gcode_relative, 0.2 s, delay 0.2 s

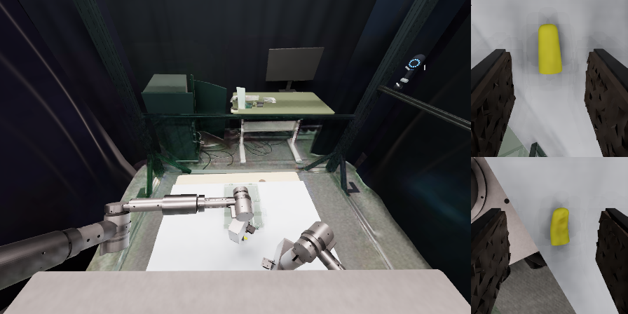R 237 -128 51, 5 13 -99, 89 -45 -1, 38. L 392 -30 35, -3 -5 -100, -89 46 0, 31. Base. Camera 79 2 773, 75 0 -66, 0 -100 0

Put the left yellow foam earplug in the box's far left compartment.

T1 G91 G1 X0.0 Y0.0 Z0.0 A0.0 B0.0 C0.0 S37.2
T2 G91 G1 X0.4 Y-0.3 Z-3.1 A0.5 B-0.5 C1.3 S28.4
